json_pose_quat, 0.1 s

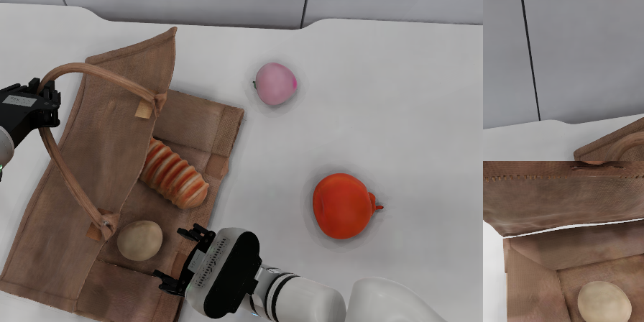R 298 109 75, 32 67 -67, 90 -44 -1, 58. L 477 276 208, 75 -12 -65, -16 -99 0, 12. Camera 161 17 932, 30 1 -95, 3 -100 0
{"right": {"position": [0.298, 0.109, 0.075], "rotation": [0.220, -0.775, -0.481, -0.344], "gripper": 0.058}, "left": {"position": [0.477, 0.276, 0.208], "rotation": [0.032, 0.907, -0.072, 0.414], "gripper": 0.012}}

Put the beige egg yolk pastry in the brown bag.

{"right": {"position": [0.284, 0.078, 0.103], "rotation": [0.219, -0.777, -0.480, -0.344], "gripper": 0.059}, "left": {"position": [0.477, 0.275, 0.208], "gripper": 0.000}}
